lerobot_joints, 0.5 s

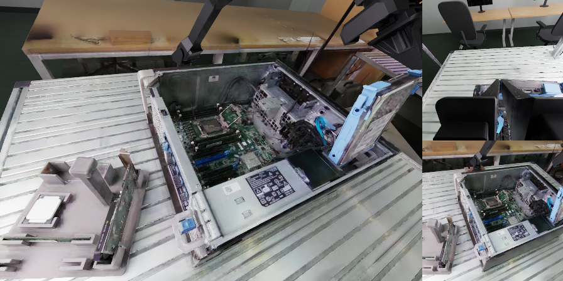R joints 54 122 133 -44 16 15, 381 446 327, 70 50 -51, 55 -83 -8, 1. Camera 678 157 398, -66 2 -75, -13 98 14
{"j1.pos": 54.1, "j2.pos": 121.6, "j3.pos": 133.2, "j4.pos": -43.8, "j5.pos": 15.7, "j6.pos": 14.7, "grip.pos": 1}

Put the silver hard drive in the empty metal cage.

{"j1.pos": 55.6, "j2.pos": 122.2, "j3.pos": 132.2, "j4.pos": -42.6, "j5.pos": 18.9, "j6.pos": 13.9, "grip.pos": 0}
